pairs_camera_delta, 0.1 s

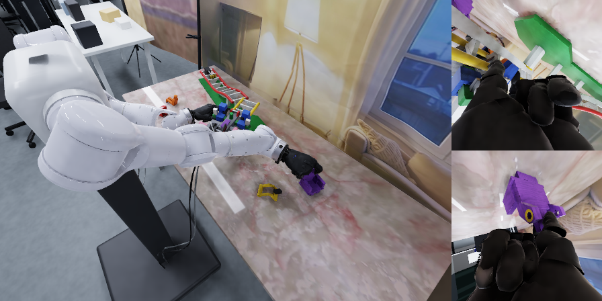R 344 70 833, 80 9 59, -38 -69 62, 8, tips -7 -140 175, -8 -162 177, -18 -134 104, -4 -136 98, 14 -135 95. L -15 -149 1000, 89 35 -31, 46 -66 60, 23, tips 12 137 193, 11 171 182, 1 131 108, 14 131 99, 30 132 94. Camera 773, 0 -66 -75

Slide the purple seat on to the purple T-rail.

R: rotation rx=+0.0 ry=-0.1 rz=+0.1 grip=-8 thumb thumb_x=+0 thumb_y=+0 thumb_z=+0 index index_x=+0 index_y=+0 index_z=+0 little little_x=+0 little_y=+0 little_z=+0 | L: position x=+9 y=-13 z=+12 rotation rx=-0.1 ry=-0.2 rz=+0.0 grip=-12
